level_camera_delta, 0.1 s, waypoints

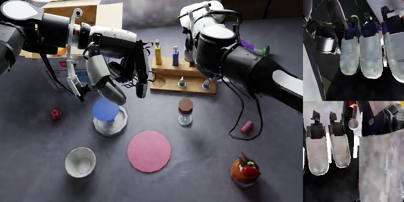R 52 623 459, -51 85 7, -12 1 -99, 11, tips 40 89 65, 43 52 70, 22 73 5, 37 71 -9, 48 71 -25. L -75 512 286, 54 -23 -81, 82 34 46, 23, tips 45 -95 69, 44 -46 72, 22 -72 11, 34 -72 -3, 47 -70 -18. Camera 712, -7 88 47, 100 8 0

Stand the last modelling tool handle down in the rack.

R498507500500500500490t500500500i500500500l500500500 L500500499500500500506t500501500i500499500
